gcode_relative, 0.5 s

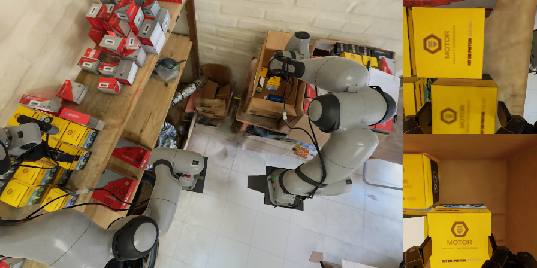R 643 -195 100, -2 0 -100, -13 -99 0, 74. L -53 698 484, 0 0 -100, -15 -99 0, 89. Camera -48 129 1054, 25 11 -96, 15 -99 -7

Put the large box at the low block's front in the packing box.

T1 G91 G1 X0.1 Y0.8 Z-15.4 A0.0 B0.0 C0.0 S74.2
T2 G91 G1 X-0.6 Y0.2 Z-0.2 A0.0 B0.0 C0.0 S89.4
